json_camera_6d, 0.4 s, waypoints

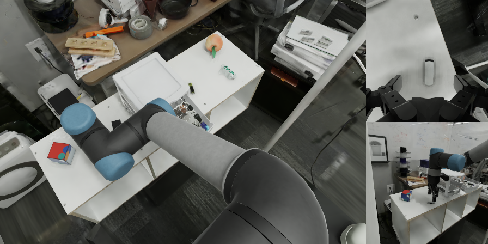R -242 121 833, 0 45 89, 29 85 -43, 85. Camera 844, 0 -46 -89
{"arm": {"position": [-0.242, 0.121, 0.833], "rotation": [0.957, -0.258, 0.134, 0.291, 0.854, -0.432], "gripper": 0.085}}

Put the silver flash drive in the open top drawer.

{"arm": {"position": [-0.243, 0.123, 0.833], "rotation": [0.956, -0.260, 0.134, 0.292, 0.853, -0.433], "gripper": 0.081}}
